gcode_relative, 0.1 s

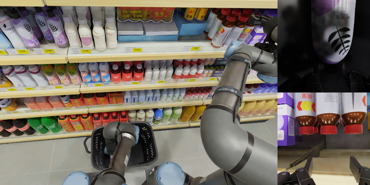R 547 -634 244, 96 -17 -25, 17 99 0, 63. L 403 86 -1039, 15 55 -82, -6 83 55, 41. Camera -80 5 619, 55 -12 -82, -11 -99 7

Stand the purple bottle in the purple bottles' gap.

T2 G91 G1 X0.4 Y1.6 Z-2.0 A0.0 B0.0 C0.0 S41.2
